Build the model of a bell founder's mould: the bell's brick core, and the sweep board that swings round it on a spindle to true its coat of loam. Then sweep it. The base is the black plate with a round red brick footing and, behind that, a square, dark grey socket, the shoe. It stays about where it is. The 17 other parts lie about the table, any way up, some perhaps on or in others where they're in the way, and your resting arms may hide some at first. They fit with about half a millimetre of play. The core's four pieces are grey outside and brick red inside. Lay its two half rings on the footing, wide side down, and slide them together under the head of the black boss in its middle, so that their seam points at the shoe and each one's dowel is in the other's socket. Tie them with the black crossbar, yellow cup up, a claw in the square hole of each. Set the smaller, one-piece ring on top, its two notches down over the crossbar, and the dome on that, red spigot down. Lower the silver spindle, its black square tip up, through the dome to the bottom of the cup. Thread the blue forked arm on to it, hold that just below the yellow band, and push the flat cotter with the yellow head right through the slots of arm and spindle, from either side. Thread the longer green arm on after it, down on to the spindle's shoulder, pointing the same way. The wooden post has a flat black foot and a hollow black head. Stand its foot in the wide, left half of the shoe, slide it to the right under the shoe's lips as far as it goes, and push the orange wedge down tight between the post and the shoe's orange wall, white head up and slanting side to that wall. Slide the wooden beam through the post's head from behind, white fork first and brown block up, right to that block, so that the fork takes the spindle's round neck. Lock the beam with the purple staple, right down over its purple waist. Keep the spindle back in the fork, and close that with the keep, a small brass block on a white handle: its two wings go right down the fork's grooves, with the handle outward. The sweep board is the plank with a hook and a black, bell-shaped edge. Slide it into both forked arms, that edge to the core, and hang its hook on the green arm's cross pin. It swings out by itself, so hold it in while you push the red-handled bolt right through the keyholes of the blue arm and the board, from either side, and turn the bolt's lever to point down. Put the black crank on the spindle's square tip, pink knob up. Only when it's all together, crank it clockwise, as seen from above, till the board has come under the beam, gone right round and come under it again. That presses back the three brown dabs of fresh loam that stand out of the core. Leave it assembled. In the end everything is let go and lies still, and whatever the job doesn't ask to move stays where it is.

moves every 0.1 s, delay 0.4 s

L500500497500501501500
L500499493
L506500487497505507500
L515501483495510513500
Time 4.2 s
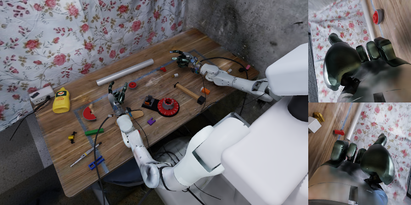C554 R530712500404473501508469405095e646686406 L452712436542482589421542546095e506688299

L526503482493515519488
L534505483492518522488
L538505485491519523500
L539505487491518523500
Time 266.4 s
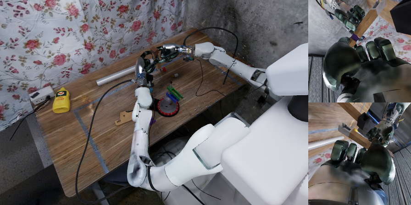C554 R504675451427501432568497427034e645680417 L503666449573499568432503573016e493677296

R508502509 L502489496
R500502500 L497482495497499497490
R500502499 L492480495494499493490
L478482500488499488490
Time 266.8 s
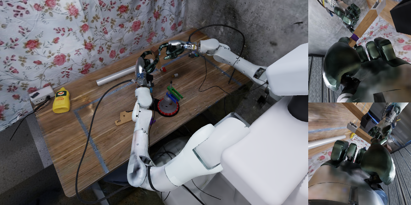C554 R514675460426501432568497426034e647678418 L503666449573499568432503573016e492677296

L466486504484498483490
L456488510482497482490
L452488513482497481490
L447492515481496480490
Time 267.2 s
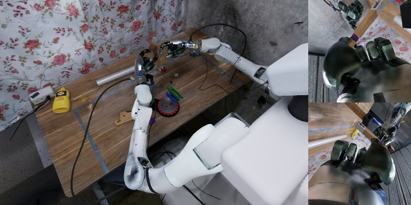C554 R514675460426501432568497426034e648678418 L500661448572497569433519572015e489673295

L444493516481495480490
L445497514481496480490
L445500512482496480490
L448511509481496479490
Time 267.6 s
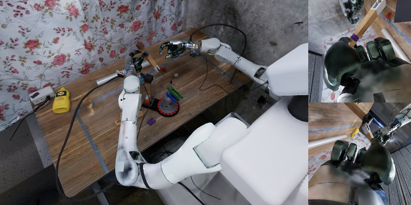C554 R514675460426501432568497426034e648678418 L483662452569495572443558558016e482666300

L453522507481496479490
L462534500481496479490
L469540495481496478490
L481542490483497481490
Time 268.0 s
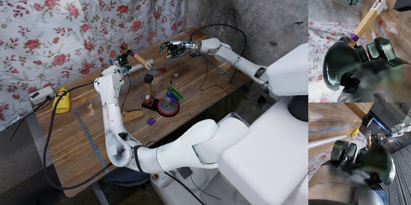C554 R514675460426501432568497426034e648678418 L461669455564497577466589532016e477654317

L489539487485497484490
L498527490491498489490
L502519493495499494490e499490506
L504510497498500497490e498495499
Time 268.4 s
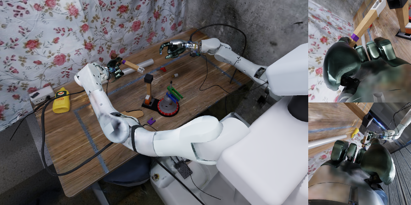C554 R514675460426501432568497426034e648678418 L452687452560500580492599507015e475644330

L500511496
L498506498
L500502500
hold
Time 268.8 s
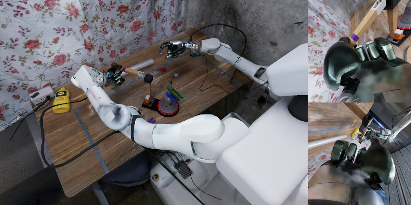C554 R514675460426501432568497426034e648678418 L453694450559499581501600500015e476640335

hold
hold
hold
hold
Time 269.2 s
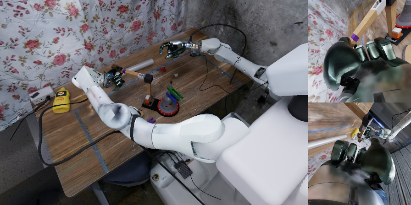C554 R514675460426501432568497426034e648678418 L453695450559500581500600499015e476640335

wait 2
L500500500499499500490
hold
L504499499
L507499498
L507500497
L504502497e496500490
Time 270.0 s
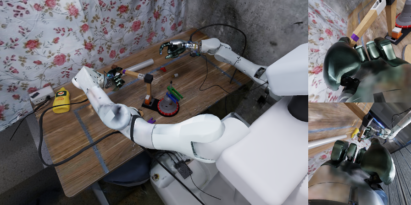C554 R514675460426501432568497426034e648678418 L453695449558501581500600499015e475641334

L504501497e495498489
L503502496
L505500497
L507501497
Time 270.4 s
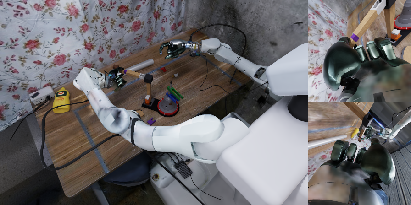C554 R514675460426501432568497426034e648678418 L455695449558500582502600499015e475642332

L506501498
L505500498e496498491
L505499497e495497489
L505499497
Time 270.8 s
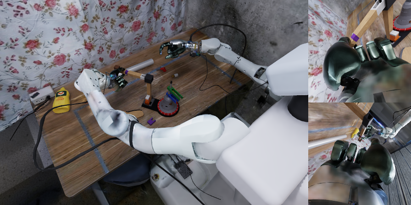C554 R514675460426501432568497426034e648678418 L458696448558501581500600498015e474642328

L503499499
L503499499
L503500499
hold
